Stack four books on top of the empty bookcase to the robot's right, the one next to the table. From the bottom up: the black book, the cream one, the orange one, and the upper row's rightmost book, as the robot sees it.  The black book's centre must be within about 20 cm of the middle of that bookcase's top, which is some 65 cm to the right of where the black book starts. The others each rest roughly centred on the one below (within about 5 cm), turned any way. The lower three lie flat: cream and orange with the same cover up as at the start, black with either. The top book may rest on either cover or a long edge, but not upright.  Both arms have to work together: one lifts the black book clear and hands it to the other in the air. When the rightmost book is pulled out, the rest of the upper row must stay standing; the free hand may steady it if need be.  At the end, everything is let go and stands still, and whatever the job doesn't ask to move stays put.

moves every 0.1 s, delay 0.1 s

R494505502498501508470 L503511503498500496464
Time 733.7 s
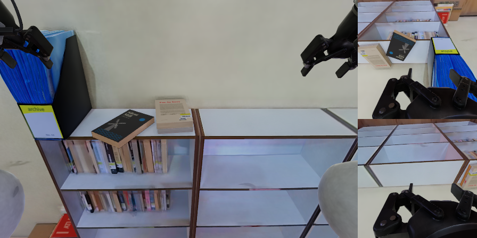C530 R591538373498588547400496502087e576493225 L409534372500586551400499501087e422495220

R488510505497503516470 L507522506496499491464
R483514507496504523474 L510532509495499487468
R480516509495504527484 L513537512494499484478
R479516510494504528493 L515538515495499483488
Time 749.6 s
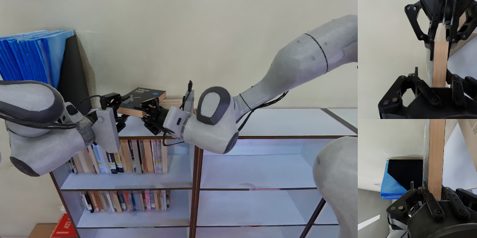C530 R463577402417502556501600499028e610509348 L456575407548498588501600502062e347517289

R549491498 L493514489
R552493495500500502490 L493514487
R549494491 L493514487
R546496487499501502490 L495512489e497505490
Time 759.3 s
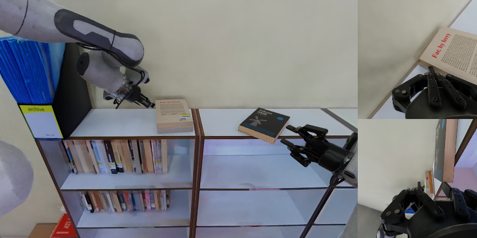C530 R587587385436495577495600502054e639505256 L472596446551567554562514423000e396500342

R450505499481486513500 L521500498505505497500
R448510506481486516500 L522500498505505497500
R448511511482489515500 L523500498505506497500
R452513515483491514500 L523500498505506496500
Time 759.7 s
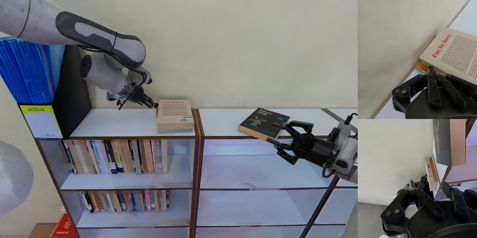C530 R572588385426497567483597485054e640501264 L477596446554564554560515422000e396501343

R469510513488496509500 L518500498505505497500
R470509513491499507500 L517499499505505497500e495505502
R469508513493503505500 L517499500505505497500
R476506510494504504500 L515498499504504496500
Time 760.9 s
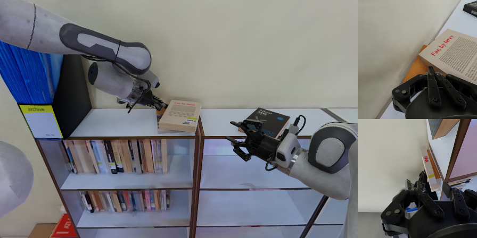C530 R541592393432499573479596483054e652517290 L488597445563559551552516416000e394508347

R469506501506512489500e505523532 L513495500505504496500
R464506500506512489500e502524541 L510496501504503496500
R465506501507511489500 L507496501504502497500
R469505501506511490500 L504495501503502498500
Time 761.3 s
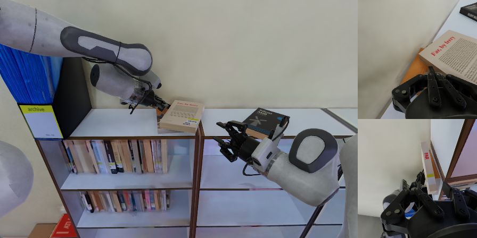C530 R532593394440499580487599492054e652522300 L491597445565557550551516415000e393510348

R469506498504506491500 L503495500503502498500
R474505497502502492500 L503495500503501498500
R480505498502500494500e498516518 L502495500503501498500
R486504500501500495500e500515512 L502495500503501499500
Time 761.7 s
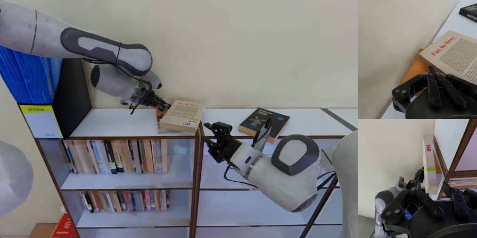C530 R521593393442498582494600498054e651527311 L491597445566556550551516415000e393511348

R489505501500501496500 L502495500503501499500
R490505501500501496500 L502495500503501499500
R489505500499500496500 L502495500503501499500
R489505500499500496500 L502495500503501499500
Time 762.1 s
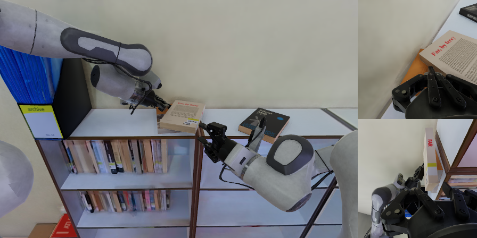C530 R518593393442498581496600500054e651530314 L491597445566556550551516415000e393511348

R489505500499500497500e499511508 L501495500503501498500
R491504500500500497500e500512506 L501496499
R494504501 L500497498
R497504501 L500499497
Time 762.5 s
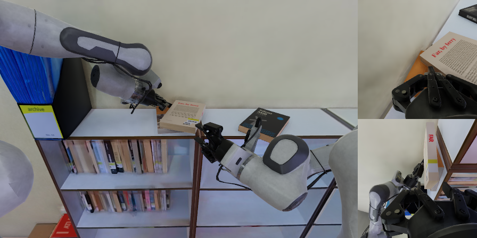C530 R515593393441498580498600501054e650531316 L492596446567555551550518415000e393511348

R499504500 L500500497
R499504500 L500501497
R499504500 L500501497
R499504500498501498500 L500501497
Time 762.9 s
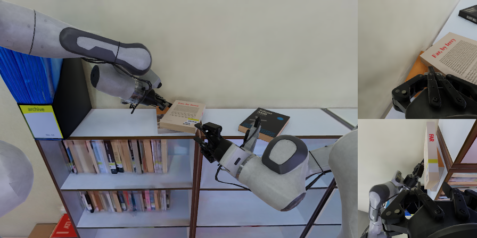C530 R515593393441498581498600502054e650533317 L492595446567554551550518415000e392511348

R499504499498501498500 L500500497
R499504499498501498500 L500500497
R499504499498501498500 L499500497
R499504499498501498500 L499500497
R499504499498501498500 L499500496
R499504499 L499501496
R499502498 L499501496
R499502498 L499501497
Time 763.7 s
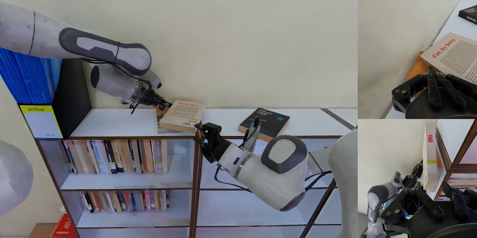C530 R515594393442499581499600500054e650533317 L492595446567554551550518415000e392511348

R499501498 L499500497
R500501498 L499500497
L499500497
L499500497
L499500497
L499500497
L500501497
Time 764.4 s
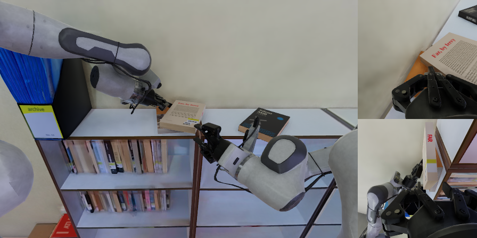C530 R515594393442500581499600500054e650533317 L491595446567554551550518415000e392511348

L500500498
hold
hold
hold
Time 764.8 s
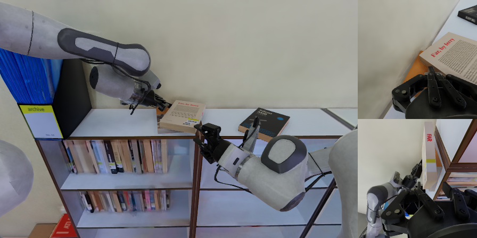C530 R515595393442500581500600500054e650534317 L491596445567554551550518415000e391511347

R495499512 L498489502
R490499525 L496478504
R484498537 L491470504
R478497545 L486467502
R479497536 L479470498
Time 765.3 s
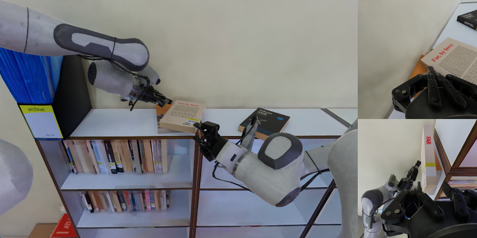C530 R514595398443501582500600499054e649534320 L491590446568552551550518415000e390510346

R484497524 L475474495
R490497514 L472478491
R496498509 L471480487
R499498507500499500460 L480488488
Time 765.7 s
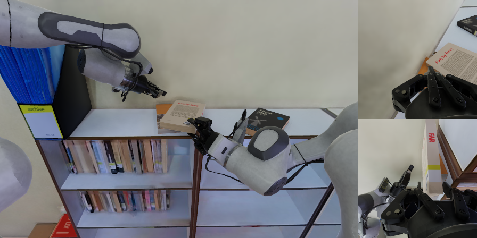C530 R510595404442500581500600500054e646535327 L484580445567552552551519416000e385509342

R499498506500499500460 L489495490
R499498506500499500460e501505500 L497502492497501501500
R499497506500500501460e501505500 L501505493497501502500
R499496506501500501468 L502506494497501502500
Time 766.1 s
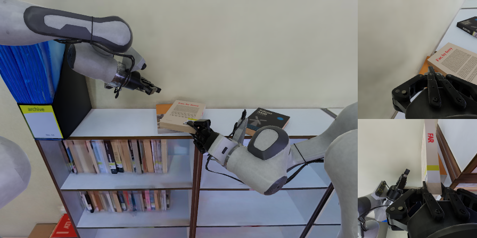C530 R510596404441501581501600499030e646536327 L480577444567552553551519416000e381508339

R499495506501500501471 L501505496497501502500
R499495506501500501471 L500504497497501502500
R499495506501500501471 L500504497
R499495506 L500504498
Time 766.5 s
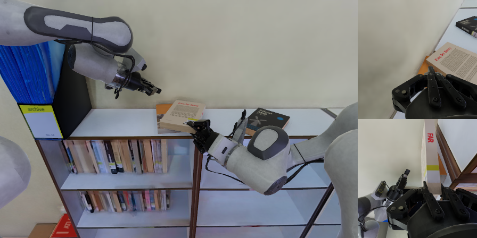C530 R509596404441501581501600499028e646536327 L480577443567552552551518416000e381508339

R499495506 L500503498
R499495505 L500504498
R499496505 L500504498
R505482502 L500504498
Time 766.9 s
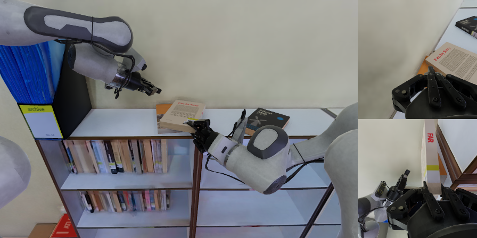C530 R509595405441501581500600499028e646536326 L480577443567552552551518416000e381508339

R510468500 L500504498
R513459498 L500504498
R525458490503498500490 L501503499
R533465481503497500490 L502501501
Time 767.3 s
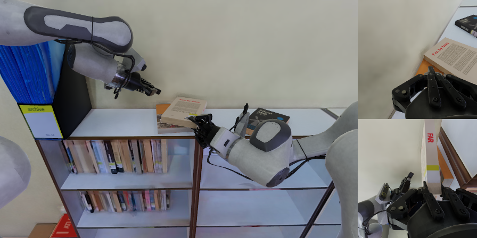C530 R512588407441501581499600498028e649535320 L480578442567554551550518415000e381508340

R534475478502496499490 L502500503
R538483474502496500490 L512504497499501501500
R538487472503495500490e515487435 L522508491497503502500
R536489471503494500490e512494435 L529512487497504503500
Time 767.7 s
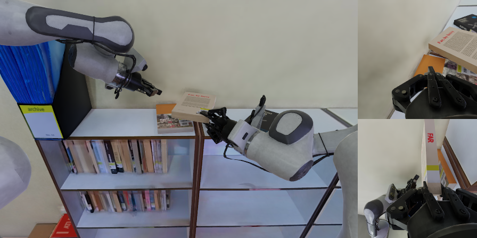C530 R524584403439502579500600497028e654533304 L482578441568555549549517414000e383508341

R538489474503495501490 L534516484496504504500
R540487478503495502490 L534518483495504504500
R537485482503496503490 L530517485495503505500
R537483488503497503490 L528515486495502505500
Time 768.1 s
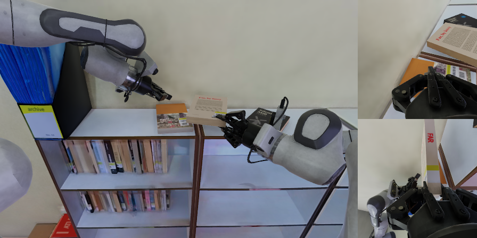C530 R536585398436504577503600497028e657533288 L493582435570557543542515411000e387509344

R538482492503498503490 L527514487495502506500
R535481494503498504490 L525513489496501506500
R536481497503499504490 L526513489496501507500
R537480498503500505490e491535447 L527512489496501507500
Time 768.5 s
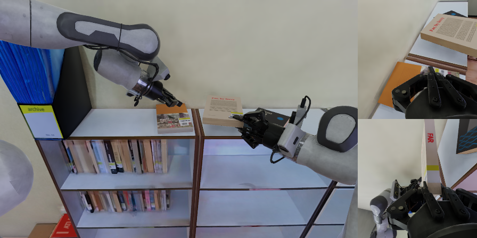C530 R550584396435505576504600497028e657539271 L504586428571561536536512407000e394509347

R535479499503500505490e488512452 L525511489496501507500
R535478498503500505490 L524513491497500506500
R534480496502499504490 L523516494497500506500
R531482493501497503490e480433473 L520518496498499506500
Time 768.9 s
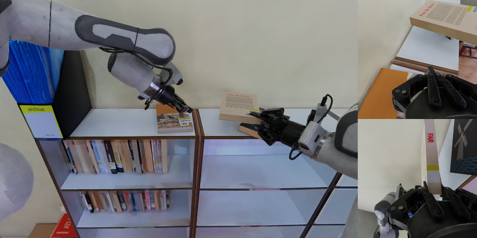C530 R567580399438501579502600500028e653543257 L515591422571565528530509405000e403510351

R529486491500496502490e477421480 L517524502499498505500
R528491489498494501490 L514529506500497504500
R525495489497493500490 L512530511501497503500
R527501491497493500490 L506521513502496502500e516501503
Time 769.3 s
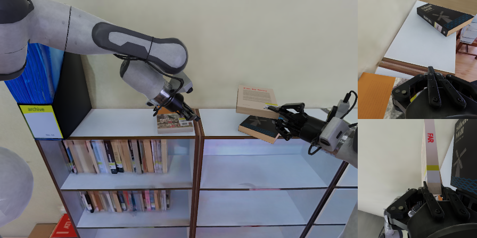C530 R580577400441498580500600502028e649533250 L521599419569568525528507404000e409511353

R529506493497493501490 L500512514502496501500
R523507494498492501490 L498504513502497500500
R520518494498492502490 L488500506502496499500
R517527493498492503490 L480499502501496499500e489483489
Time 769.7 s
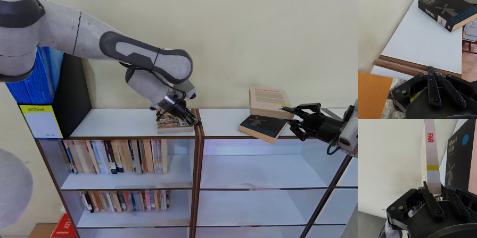C530 R594578400440501580503600501028e645521249 L522604420567569527529508405000e412512354

R514532494498491503490 L473498500502495500500
R504523495499492503490e505487522 L463497497502494500500
R495511496499492503490 L453498495503493502500
R488501495500492502490 L445499492503493503500
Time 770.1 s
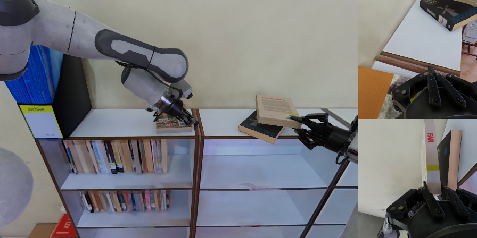C530 R601587400440501580501600500028e646520252 L517603420568568528533506406000e408509352

R485497494500492502490 L441501490502492504500
R486496493500492502490 L439503488502492504500
R487496492500493502490 L439505487502492504500
R488496492500493502490 L441506486501493504500
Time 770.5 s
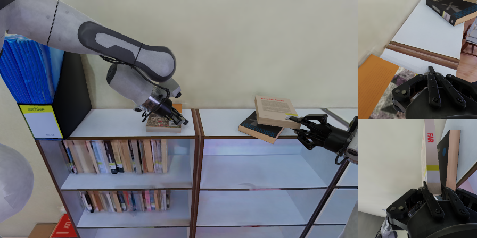C530 R600587400439501579502600500028e646520253 L506601418566568532538507408000e402503346

R488497492500493502490 L443508487501493504500
R487496493500493502490 L448509488500493504500e485473471
R487496493500493502490 L459509491501494504500
R487496493500493502490 L463510492501495504500
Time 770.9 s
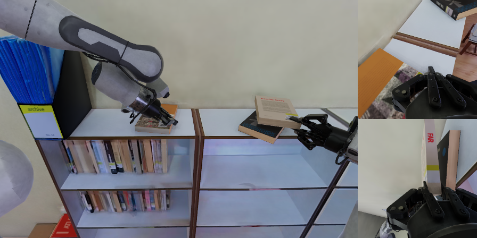C530 R600587400439501579502600500028e646519253 L497600416564569535542507409000e397498341

R487496493500493502490 L466510493501496504500
R487496493500493502490 L466510494500496504500
R488497493500494502490 L466511495500496504500
R491498495500495502490 L466511496500496504500
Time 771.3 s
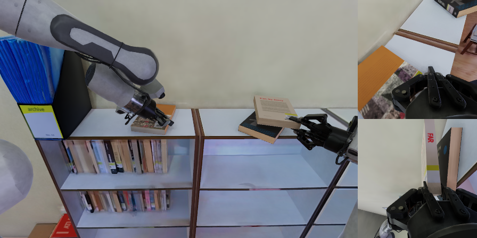C530 R599587399437501577501600500028e646518254 L493600414563569536543507410000e395496338

R494498497500497502490 L466511496500496504500
R496498498 L466511496500496504500
R497497499 L467511497500496504500
R498496499 L470510498501496504500
